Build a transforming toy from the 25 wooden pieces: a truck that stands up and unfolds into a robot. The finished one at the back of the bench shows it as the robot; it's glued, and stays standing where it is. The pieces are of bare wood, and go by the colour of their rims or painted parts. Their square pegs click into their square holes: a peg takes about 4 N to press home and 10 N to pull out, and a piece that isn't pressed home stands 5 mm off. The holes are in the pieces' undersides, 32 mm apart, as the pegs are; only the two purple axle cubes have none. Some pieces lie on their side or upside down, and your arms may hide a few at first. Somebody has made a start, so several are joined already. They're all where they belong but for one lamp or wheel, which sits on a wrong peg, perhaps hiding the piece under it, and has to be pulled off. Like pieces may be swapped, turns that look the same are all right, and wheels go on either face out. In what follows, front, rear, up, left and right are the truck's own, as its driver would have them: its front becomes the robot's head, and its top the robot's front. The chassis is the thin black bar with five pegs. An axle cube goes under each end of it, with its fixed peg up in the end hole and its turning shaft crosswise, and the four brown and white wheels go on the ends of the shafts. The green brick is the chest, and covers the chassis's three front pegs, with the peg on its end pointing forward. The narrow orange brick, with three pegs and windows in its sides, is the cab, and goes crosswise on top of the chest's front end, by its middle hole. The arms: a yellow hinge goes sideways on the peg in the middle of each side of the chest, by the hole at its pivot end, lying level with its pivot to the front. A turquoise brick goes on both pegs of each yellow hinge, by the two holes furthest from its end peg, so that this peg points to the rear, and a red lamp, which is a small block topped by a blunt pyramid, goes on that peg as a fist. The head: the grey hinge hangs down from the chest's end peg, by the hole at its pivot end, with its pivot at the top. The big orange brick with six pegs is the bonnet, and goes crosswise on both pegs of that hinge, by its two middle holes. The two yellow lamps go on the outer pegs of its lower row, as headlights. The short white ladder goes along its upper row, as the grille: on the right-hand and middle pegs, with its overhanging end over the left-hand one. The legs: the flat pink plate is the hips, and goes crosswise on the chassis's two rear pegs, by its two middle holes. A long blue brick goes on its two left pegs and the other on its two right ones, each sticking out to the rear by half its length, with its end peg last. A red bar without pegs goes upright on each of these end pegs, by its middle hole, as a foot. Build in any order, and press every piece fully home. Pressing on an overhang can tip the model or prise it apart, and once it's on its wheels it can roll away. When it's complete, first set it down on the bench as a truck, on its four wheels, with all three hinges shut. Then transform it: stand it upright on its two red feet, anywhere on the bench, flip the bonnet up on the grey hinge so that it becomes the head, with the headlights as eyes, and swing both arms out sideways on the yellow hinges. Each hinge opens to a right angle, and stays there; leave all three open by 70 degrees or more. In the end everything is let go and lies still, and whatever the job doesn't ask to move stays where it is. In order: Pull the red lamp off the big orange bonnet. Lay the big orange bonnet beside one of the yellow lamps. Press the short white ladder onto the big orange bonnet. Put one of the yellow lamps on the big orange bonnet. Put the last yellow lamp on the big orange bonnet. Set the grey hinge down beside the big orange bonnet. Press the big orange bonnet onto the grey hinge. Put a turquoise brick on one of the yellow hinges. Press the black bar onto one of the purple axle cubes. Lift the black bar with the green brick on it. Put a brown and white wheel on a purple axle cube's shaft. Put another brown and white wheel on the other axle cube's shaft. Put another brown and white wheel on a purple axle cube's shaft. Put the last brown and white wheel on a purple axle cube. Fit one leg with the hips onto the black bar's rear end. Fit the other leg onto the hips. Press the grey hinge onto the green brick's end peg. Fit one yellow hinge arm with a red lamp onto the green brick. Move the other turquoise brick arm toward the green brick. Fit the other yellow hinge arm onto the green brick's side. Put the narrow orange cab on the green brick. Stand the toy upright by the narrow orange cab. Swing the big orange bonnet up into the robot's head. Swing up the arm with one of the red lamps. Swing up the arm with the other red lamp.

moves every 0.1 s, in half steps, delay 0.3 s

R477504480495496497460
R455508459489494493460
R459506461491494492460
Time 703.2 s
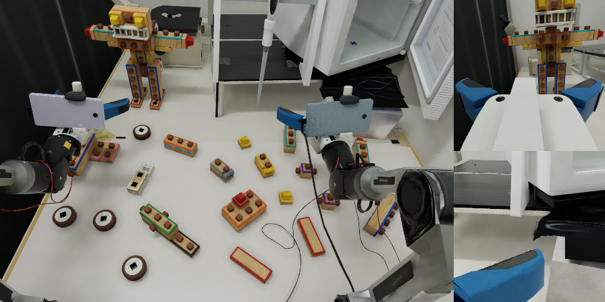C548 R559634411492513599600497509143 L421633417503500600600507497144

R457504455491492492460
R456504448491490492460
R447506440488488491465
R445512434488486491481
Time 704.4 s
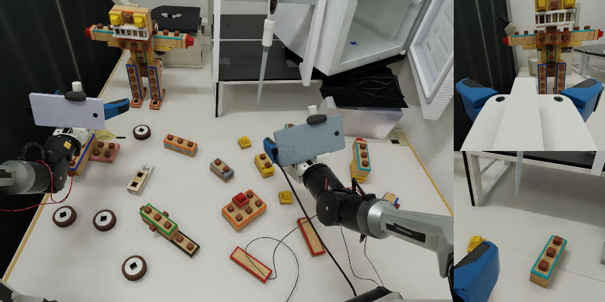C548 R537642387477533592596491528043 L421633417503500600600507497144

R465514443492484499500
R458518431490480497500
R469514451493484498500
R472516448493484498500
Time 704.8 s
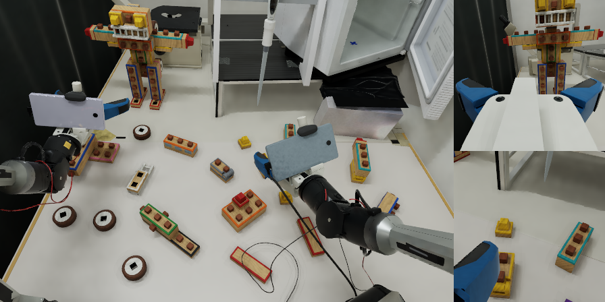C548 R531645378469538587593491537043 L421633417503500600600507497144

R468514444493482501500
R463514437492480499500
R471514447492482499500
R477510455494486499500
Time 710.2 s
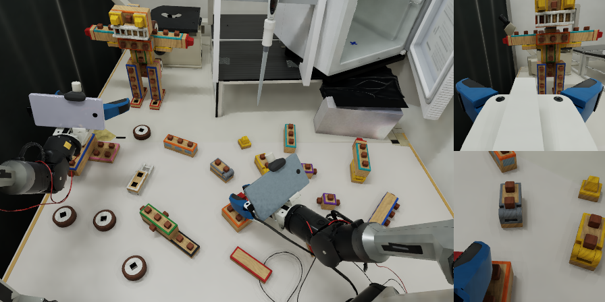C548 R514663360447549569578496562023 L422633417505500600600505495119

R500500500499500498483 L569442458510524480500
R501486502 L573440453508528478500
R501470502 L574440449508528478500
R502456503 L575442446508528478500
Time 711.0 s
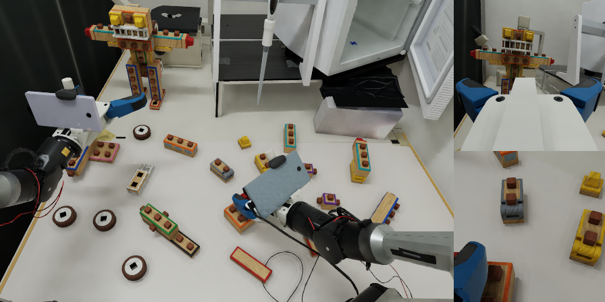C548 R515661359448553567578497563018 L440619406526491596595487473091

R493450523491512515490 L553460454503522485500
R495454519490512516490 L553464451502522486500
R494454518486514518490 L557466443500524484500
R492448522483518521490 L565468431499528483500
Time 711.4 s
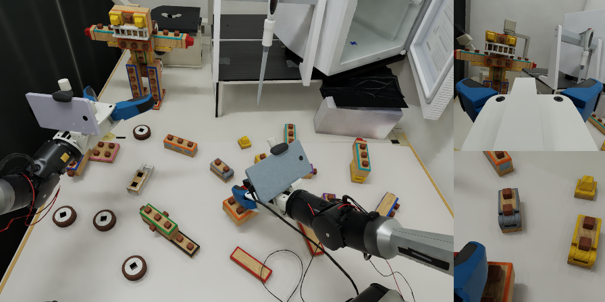C548 R514656361450555567581504558018 L448614399535488593591480463091

R494454518490512516490 L550474448500522487500
R492452516490512516490 L551476445499522488500
R491450515486514518490 L553476438497524487500
R490444516483516524490 L560476425496528485500
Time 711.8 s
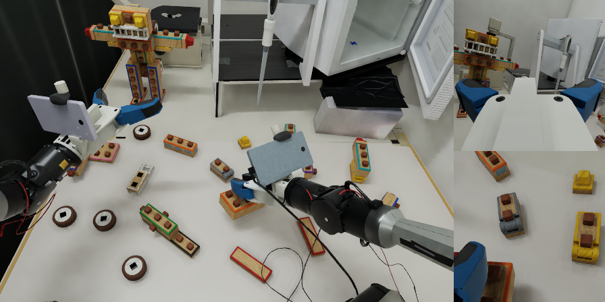C548 R513652363451558565585514551018 L456610391545486588584473453091

R493452513488512520490 L547482443496522488500
R492452509489510519490 L547486440494522489500
R489450506486510518490 L550488430493524488500
R487444506482514522490 L557490420490528487500
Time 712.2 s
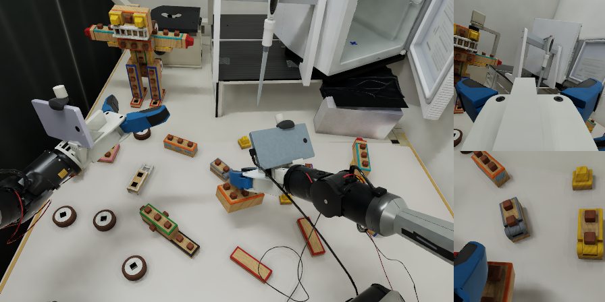C548 R512648364451561563587525543018 L463608382554485583576467445091

R489452506486512518490 L543492438493522491500
R490454503486512518490 L542496437491522492500
R490454500483512521490 L543500428488524491500
R488450497480514523490 L548504416487526490500
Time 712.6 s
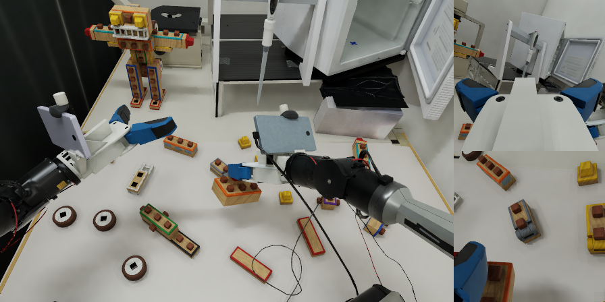C548 R511643365450563559586534537018 L470607373562486577568460438091

R489458499485512520490 L539500436491520492500
R489460496485512520490 L536506436488520494500
R491460492482512519490 L536510429485522494500
R489456489477514523490 L541516417481526495500
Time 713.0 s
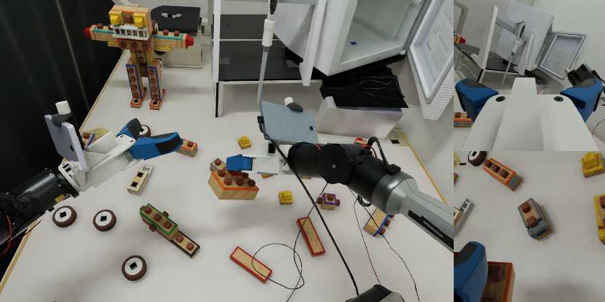C548 R510639364448565556585544528018 L476608363570488571559454434091

R489462493484510518490 L532512437486518496500
R490466490483510521490 L527516438485518497500
R490466487482512522490 L528524429482518496500
R488466484477514523490 L531530420478520497500
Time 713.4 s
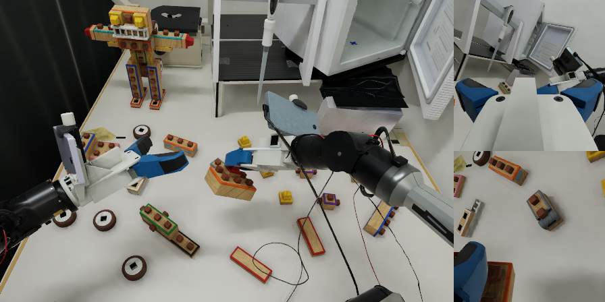C548 R509635362446566552583552519018 L482610352577492563551448431091

R485464478473516527490 L531538417474520500500
R487464474469518529490 L528540419474520500500
R488470479476514524490 L520532441480516500500
R487472477477516526490 L512516463489510499500
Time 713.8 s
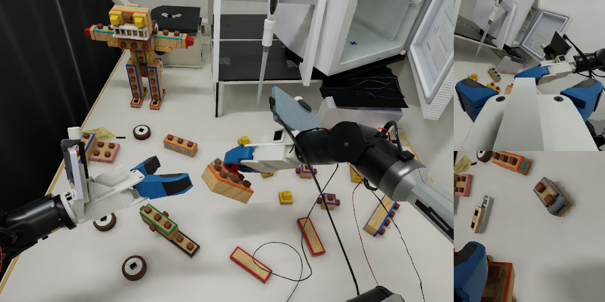C548 R508633360444567547579561508018 L486615342582498557545442432091

R487472474474518528490 L506504482493504498500
R488474471469522532490 L503498490
R487478467466522534490 L501496494
R486480466464522536490
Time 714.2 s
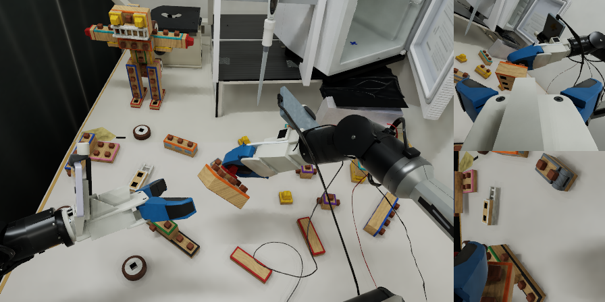C548 R507631356440568542572569492018 L489619333586503550541437434091

R484476467463522537490
R482472468466520534490
R483470472470518533490
R484472477477514529490
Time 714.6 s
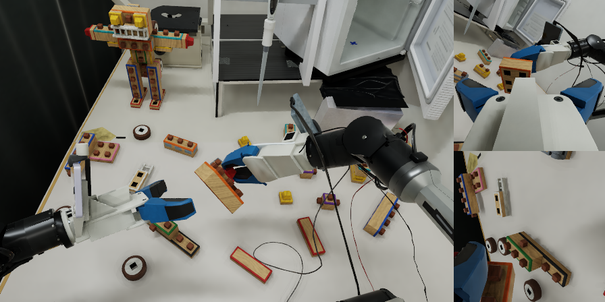C548 R506630352435566538559575471018 L489619332586503550540436435091

R484472480479512524490
R485470481479512524490
R485468481479512524490
R485470481482510522490
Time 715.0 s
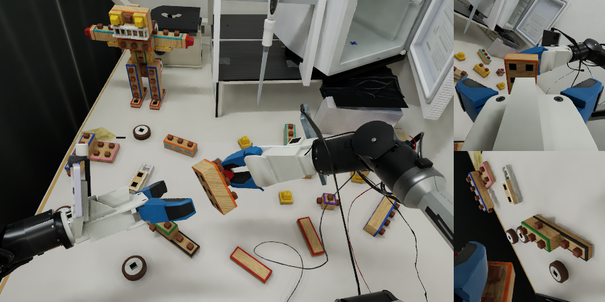C548 R505628349429562534545577455018 L489619332586503550540435435091

R488476484488506517490
R491480489494504512490
R493482491497502510490
R493482491496502508490
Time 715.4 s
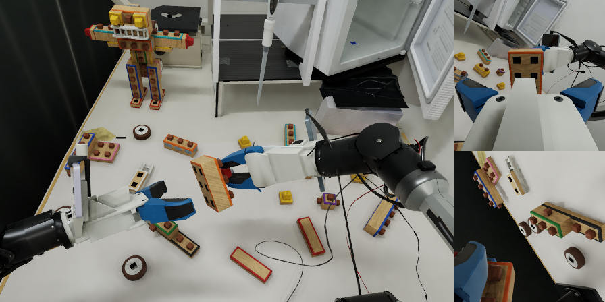C548 R504626348426558533535576445018 L489619332586503550540435435091

R491482492498500507490
R492486493498500507490
R496490498
R499494498
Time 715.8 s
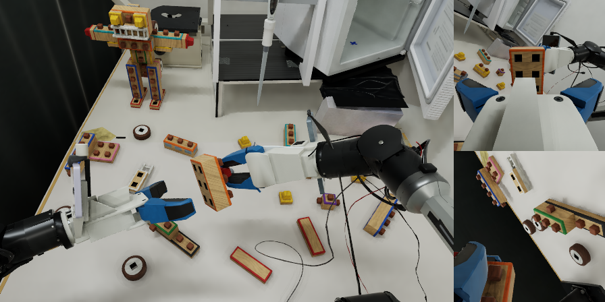C548 R504625347425557533533576444018 L489619332586503550540435435091

hold
hold
hold
hold
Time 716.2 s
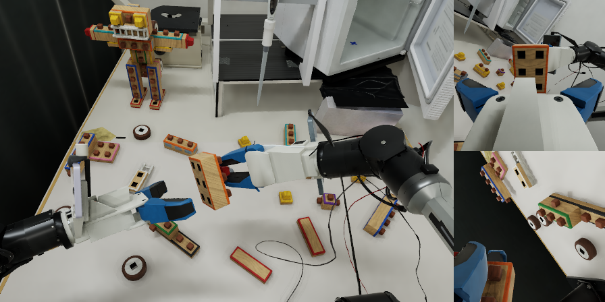C548 R503623347424555533530576443018 L489619332586503550540435435091

L516498508500502497500
L528496513501502494500
L526498517
L522500521
L520502520
L519502518
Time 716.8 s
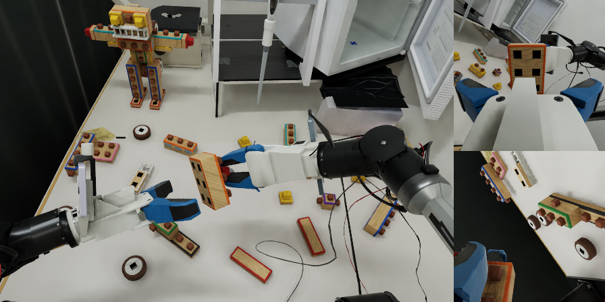C548 R503623347424555533530576443018 L492618332587501548537435434091

L516500518
L516498518
L516494518
L516492518
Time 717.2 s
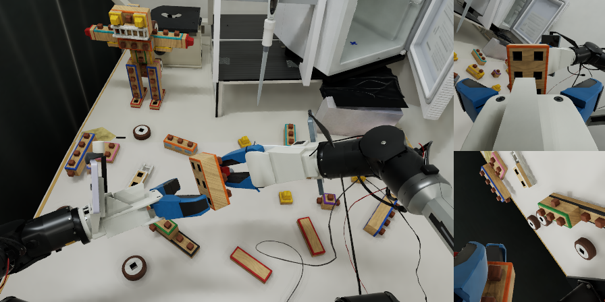C548 R503623347424555533530576443018 L495619334587501549538434435091

L515490516
L510492513
L505492509
L503492508
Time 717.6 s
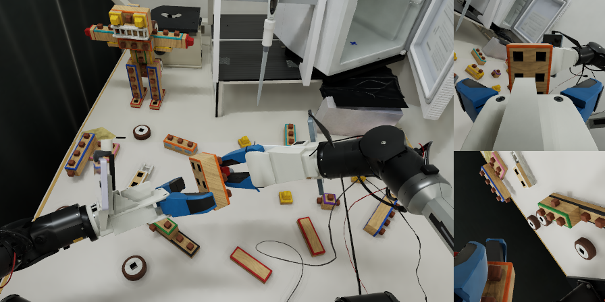C548 R503623347424555533530576443018 L497619336587501549538434435091

L502492506
L502492506
L504494505
L502496503
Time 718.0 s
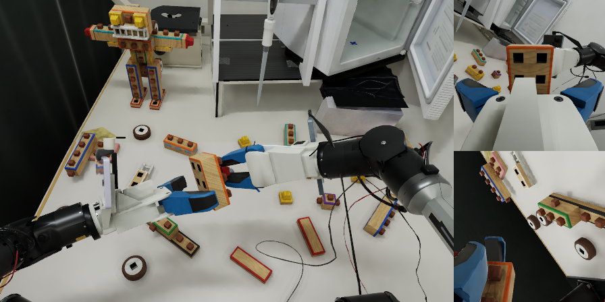C548 R503623347424555533531576443018 L498619336587501550538434435091

hold
hold
hold
hold
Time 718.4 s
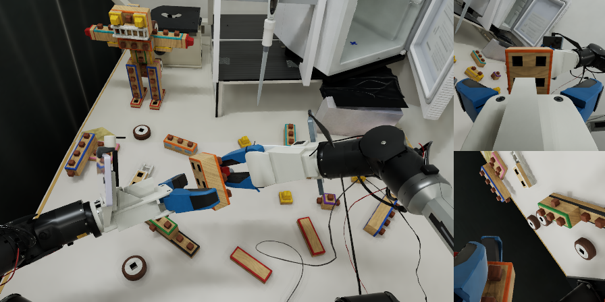C548 R503623347424555533531576443018 L498618337587501550538435435091

L500500500500502500460
L500500500502502499460
L500500497502502499460
L501500494502502499460
